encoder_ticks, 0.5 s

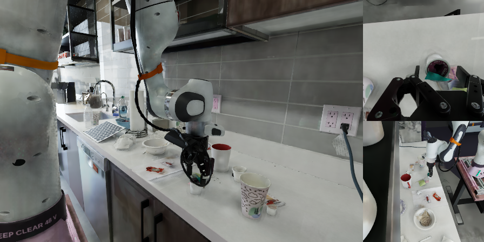R joints 0 12 2 -145 -3 158 6, 459 14 55, 0 0 -100, 4 100 0, 70. Camera 15 -427 396, 63 75 -21, 77 -64 3
2044,2182,2067,396,2015,3842,2113,70

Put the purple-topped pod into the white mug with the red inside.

2045,2217,2065,412,2013,3858,2115,70
